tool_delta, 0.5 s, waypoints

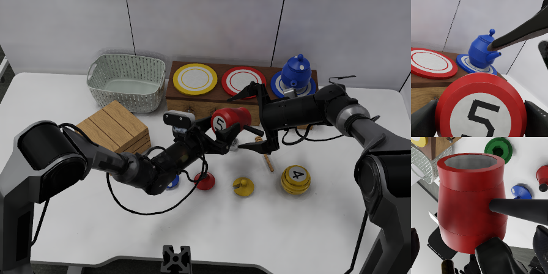R 76 698 577, -77 58 27, 24 66 -72, 99. L 40 717 587, 70 10 71, 68 -38 -62, 70. Camera 891, 0 79 61, 100 0 0

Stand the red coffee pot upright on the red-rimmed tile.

R500498539501501498501 L500500500500500500458
